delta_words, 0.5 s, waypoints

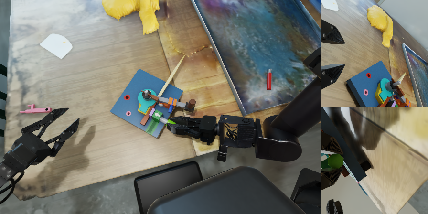R 41 642 147, -90 38 21, -41 -55 -73, 26. L -287 538 147, 38 49 79, 63 49 -61, 40. Camera 709, 0 95 32, 100 0 0

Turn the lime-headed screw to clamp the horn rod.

R up 1 away 2 tipnear 14 tipleft 8 close 26 L right 0 tipaway 0 open 1
